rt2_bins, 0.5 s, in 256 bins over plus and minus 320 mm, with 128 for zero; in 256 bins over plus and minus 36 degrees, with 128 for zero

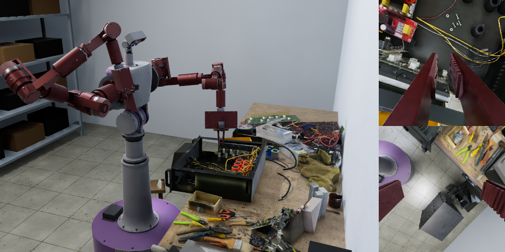R 262 -470 413, 26 -1 -97, 64 -75 18, 92. L 516 -34 129, 11 -29 -95, -94 -35 -1, 14. Camera 946 -1676 835, -32 88 -34, 94 34 0

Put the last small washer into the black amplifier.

0 128 128 128 128 128 128 2 127 150 149 141 134 128 218
